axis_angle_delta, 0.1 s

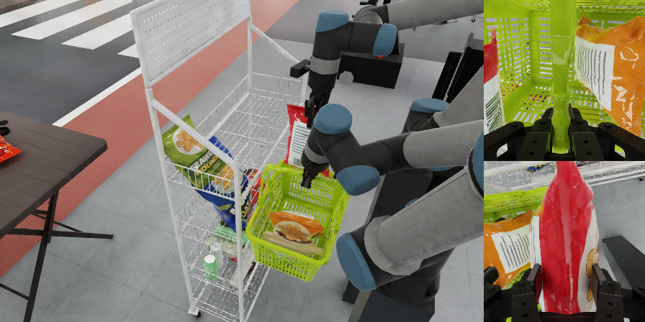R 322 -39 1096, 1 8 -100, -21 -98 -8, 41. L 296 107 987, 17 -31 -94, 0 95 -31, 5. Camera 186 848 1649, 30 -72 -63, -92 -38 0

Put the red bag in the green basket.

right position: -2.6 2.9 -0.3; rotation: 0.04 -0.05 1.00 9.2; gripper: 0.2
left position: 0.0 0.0 0.0; gripper: 0.0
